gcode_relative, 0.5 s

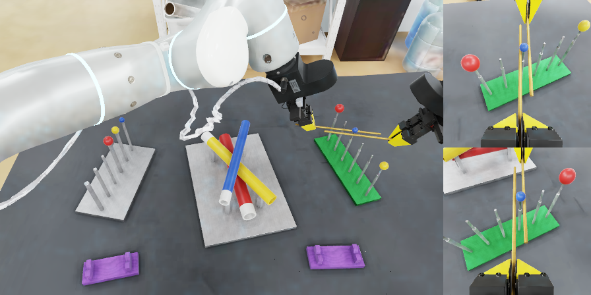R 619 -350 104, 9 48 -87, 98 -20 -1, 3. L 668 -175 106, -10 -48 -87, -98 20 0, 4. Camera 183 23 592, 66 -1 -75, -2 -100 -1

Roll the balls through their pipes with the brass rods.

T1 G91 G1 X-1.7 Y-0.9 Z-2.0 A0.0 B0.0 C0.0 S0.0
T2 G91 G1 X1.5 Y-0.3 Z-1.5 A0.0 B0.0 C0.0 S0.0
